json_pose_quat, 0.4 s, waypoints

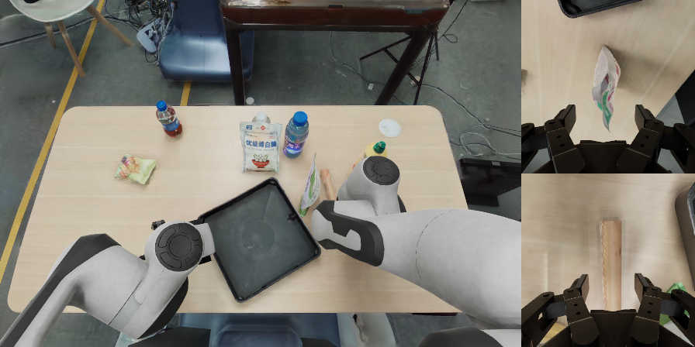R 464 -246 52, 0 -1 -100, -24 97 -1, 54. L 299 220 169, 6 39 -92, -91 -35 -21, 68. Camera 223 -32 895, 38 3 -92, 8 -100 -1
{"right": {"position": [0.464, -0.246, 0.052], "rotation": [0.001, -0.123, 0.992, -0.004], "gripper": 0.054}, "left": {"position": [0.299, 0.220, 0.169], "rotation": [0.185, -0.817, 0.539, 0.084], "gripper": 0.068}}

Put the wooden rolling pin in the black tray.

{"right": {"position": [0.464, -0.245, 0.026], "rotation": [-0.001, -0.121, 0.993, -0.002]}, "left": {"position": [0.300, 0.219, 0.170]}}
